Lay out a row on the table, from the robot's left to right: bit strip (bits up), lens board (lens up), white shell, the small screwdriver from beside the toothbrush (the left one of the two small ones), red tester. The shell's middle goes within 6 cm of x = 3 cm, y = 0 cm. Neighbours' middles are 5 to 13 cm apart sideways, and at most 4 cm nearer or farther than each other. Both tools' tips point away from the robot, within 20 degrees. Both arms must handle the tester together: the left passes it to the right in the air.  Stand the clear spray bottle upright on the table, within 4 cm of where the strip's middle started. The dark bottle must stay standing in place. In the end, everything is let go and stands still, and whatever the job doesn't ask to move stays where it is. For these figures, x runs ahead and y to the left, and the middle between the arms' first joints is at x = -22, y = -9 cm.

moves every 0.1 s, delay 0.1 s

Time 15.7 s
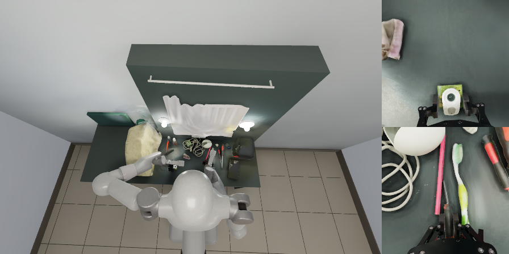C566 R531830321509585553597505475013e562780216 L459831308531595499497500400039e381729272

R485475497501497502490
R472482493501493503490
R477491492500494502490
R477496492500494502490e494499496
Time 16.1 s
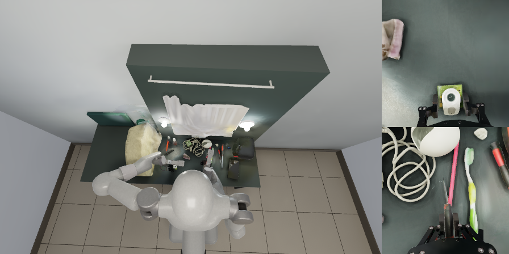C566 R523822320504584554598508481013e560780216 L459831308531595499497500400039e381729272

R469499490500492503490
R465500489500491504490
R468502490500491503490
R472504491500492502490
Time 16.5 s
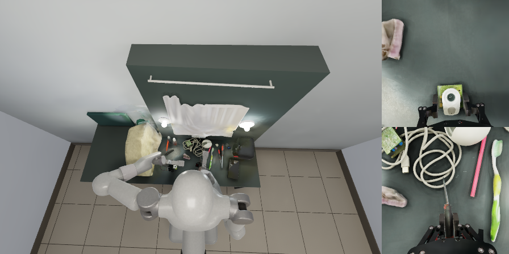C566 R511822316494584554599512493013e560780215 L459831308531595499497500400039e381729272

R476504492500493502490
R482503495500495502490
R491507497
R497510499
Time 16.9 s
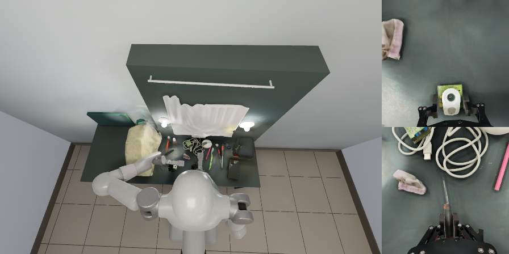C566 R503824313488584554599514500013e561780216 L459831308531595499497500400039e381729272

R499511499
R499509500
R499507500
R499507500500499500490
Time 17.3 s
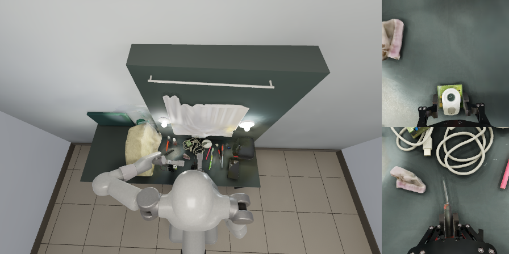C566 R503828313488584553599514500013e562780216 L459831308531595499497500400039e381729272

R499506500
R500506500
R500505500
R500503500e506501504
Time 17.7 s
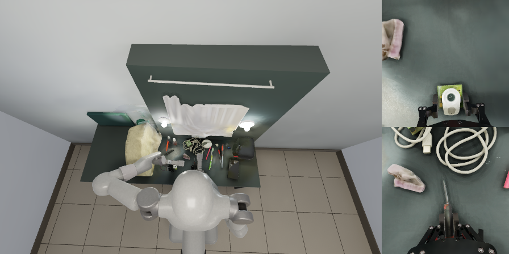C566 R503830313487584553599514501013e563780217 L459831308531595499497500400039e381729272

Re505501504
hold
hold
hold
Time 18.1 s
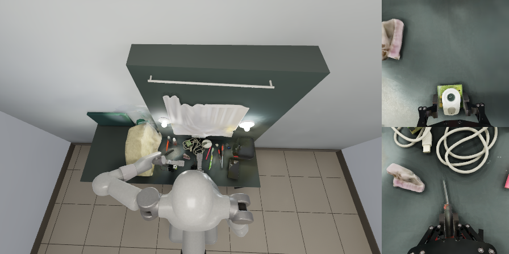C566 R503830313487584553599514501013e564780218 L459831308531595499497500400039e381729272

R500500499500500500540 L500500500500501500514
R500500499500500500540 L500499500500501500514
R500486506500495500540 L501491500499500500512
R501473512500491500532 L501482501
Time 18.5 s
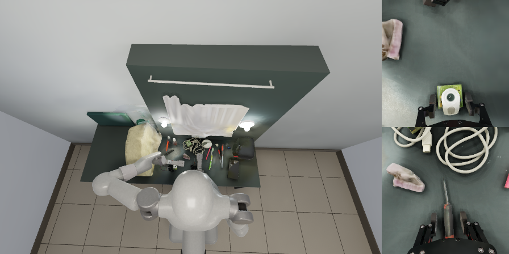C566 R502829313486584552599514504052e564781219 L459830308531595498497499400052e381728271

R507470522502488496519 L501477503
R511476524503486492510 L500476503
R515485525504486489500 L498479509501496500500
R516491524504486488500e527501538 L496481516501492500500
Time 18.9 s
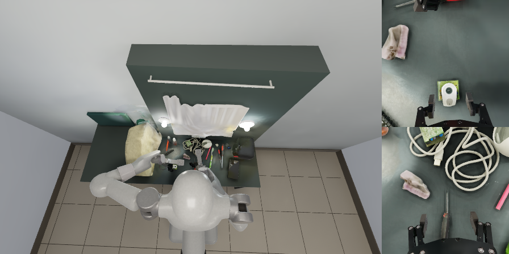C566 R505820321484584551597504523070e567782228 L459822309531595499499499400052e380726270

R516495522504485488500e532497541 L495489520501490500500
R519494524505485487500 L494496522501489500500
R517495522504485487500 L493500522500488501500
R516495521504485487500e540481550 L493501521500488501500
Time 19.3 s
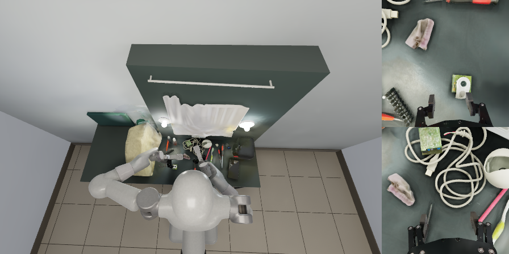C566 R510819328486585551589488543070e578779243 L456819316530595504515499401052e379725270

R519494523505485486500 L494500522501489500500
R521493526505485486500 L493501521500489500500
R518494524504485487500e534465548 L494501521500489500500
R520493525505486486500 L494501521500488501500
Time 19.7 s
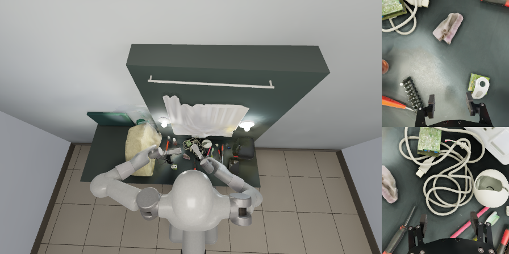C566 R516818335489584553574472561070e591769261 L454819325529595509531500405052e380727271

R520493525505486486500 L494500521500488501500
R518493524505485487500e521458538 L494500521500489500500
R518492523504486488500 L494501520500490500500
R517492522504489489500 L495501517500491500500
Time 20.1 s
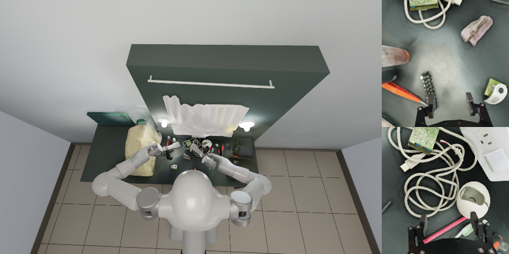C566 R522817342492583555554457572070e599756275 L451819333526596513546500411052e381728272

R513493517504492491500 L497500513500493500500
R507496509502495495500e505475518 L498500507500496500500
R505497507501496496500e504474518 L499500506500497500500
R507495511502495495500 L498501507500496500500
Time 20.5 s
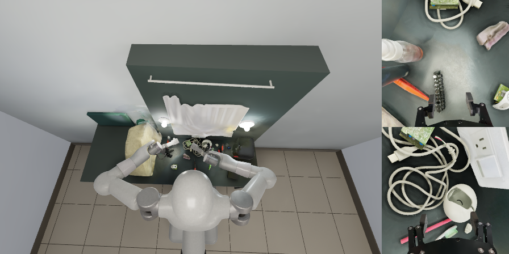C566 R525816346495582557543451576070e602746282 L450819336525596515553500415052e382730273

R506496510502495496500 L498500508501496500500
R506497508502496497500 L498500507500497500500
R506498507501497497500e501479512 L499500506500497500500
R505498507501496496500e499477513 L499500506500497500500
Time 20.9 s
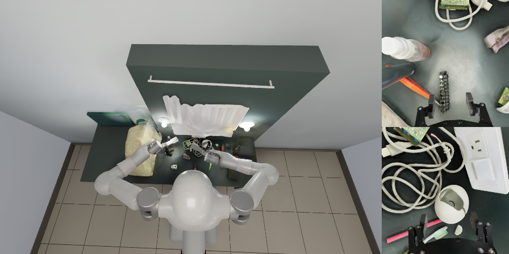C566 R527816348495582557536448577070e603739286 L449819339524596517557500418052e382730274

R505495510502496496500 L499500505500497500500
R501496505 L499500504
R500498502 L500500502
hold
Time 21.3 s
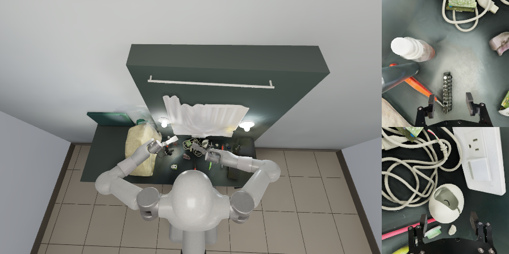C566 R528815351496581559532446578070e603735289 L449819340524596517559500419052e383731274

hold
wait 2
R499508505 L501510502500503500484
R498514510 L502518503500506500484
R499515510 L502519502499506500489
